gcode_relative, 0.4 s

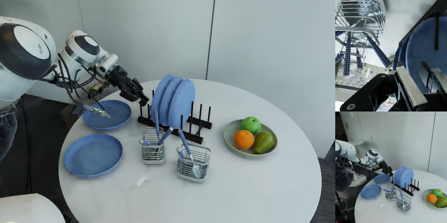R 695 156 167, 6 -76 -64, 96 22 -17, 30. Camera 10 -251 710, 73 33 -60, 41 -91 0

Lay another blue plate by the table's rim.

G91 G1 X1.2 Y-19.0 Z-16.0 A0.1 B0.0 C0.2 S30.4
